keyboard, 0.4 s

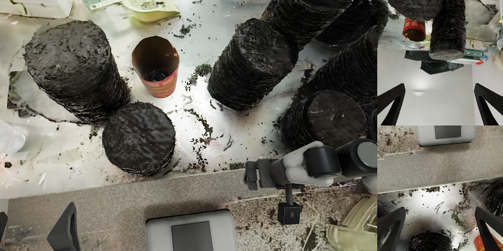R 229 620 57, -13 99 -7, -99 -13 -4, 89. L -186 350 -19, -9 64 77, -99 2 -14, 89. Camera 858, 5 95 31, 100 -6 0

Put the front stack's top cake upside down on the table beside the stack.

R> a39 f17 w12 k2 e8 j12
